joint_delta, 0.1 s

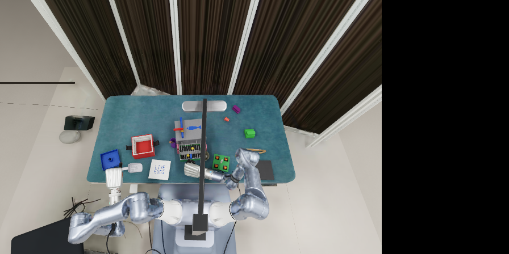R joints 75 -101 -18 -94 -70 69 -81, 302 27 61, 40 2 -92, -4 100 0, 0, tips -16 102 95, -37 107 127, -34 78 77, -48 82 65, -65 81 58. L joints 16 -70 3 -106 106 110 42, 218 418 230, 64 1 -77, 77 2 64, 36, tips -5 96 119, 12 124 147, 13 81 72, 32 79 72, 49 80 66. Camera -114 24 1347, 48 1 -88, 2 -100 0

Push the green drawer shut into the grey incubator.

R527512510580486468586499t500500500i500500500 L500500500500500500500503t500500500i500499500l500500500
